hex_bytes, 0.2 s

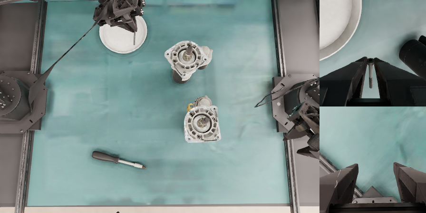R 340 598 22, -30 91 -29, -70 -1 71, 39. L -70 687 381, 48 87 -14, 87 -49 -5, 7. Camera 799, 2 98 19, 100 -2 0

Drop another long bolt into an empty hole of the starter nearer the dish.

8008008008008008006CB7A19687A765475DBC0FFF
